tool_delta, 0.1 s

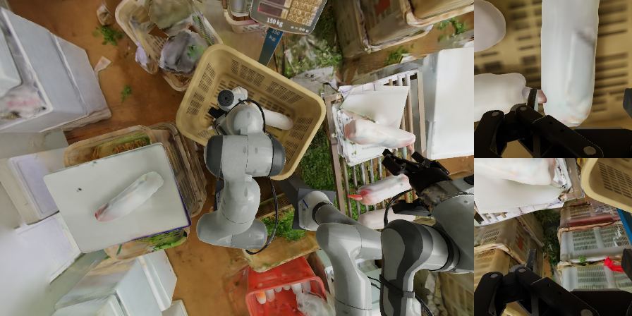R 511 606 -95, 6 89 45, -99 2 10, 87. L -38 1169 88, 1 100 -1, -80 1 60, 88. Camera 1051, 0 98 -18, 100 0 0

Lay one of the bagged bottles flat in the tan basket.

L506504560500500500500
